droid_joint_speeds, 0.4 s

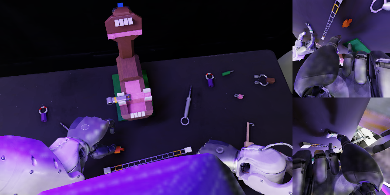R joints 13 -69 41 113 -115 -2 15, 252 -130 40, -22 49 -84, -91 -41 0, 32, tips -49 -72 195, -46 -115 200, -27 -77 97, -7 -80 92, 12 -87 82. L joints 123 -19 -73 117 -56 -49 -26, 379 90 88, 2 -28 -96, 100 2 2, 34, tips -49 70 190, -46 117 195, -27 81 96, -7 82 90, 12 88 79. Camera 173 13 798, 42 -6 -91, -13 -99 0

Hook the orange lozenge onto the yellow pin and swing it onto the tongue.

[0.00, 0.00, 0.00, 0.00, 0.00, 0.00, 0.00, 0.64, 0.000, 0.000, 0.000, 0.000, 0.000, 0.000, 0.000, 0.000, 0.000, 0.000, 0.000, 0.000, 0.000, 0.000, 0.000, -0.10, 0.09, 0.02, -0.06, -0.05, 0.04, -0.10, 0.61, 0.000, 0.000, 0.000, 0.000, 0.000, 0.000, 0.000, 0.000, 0.000, 0.000, 0.000, 0.000, 0.000, 0.000, 0.000]
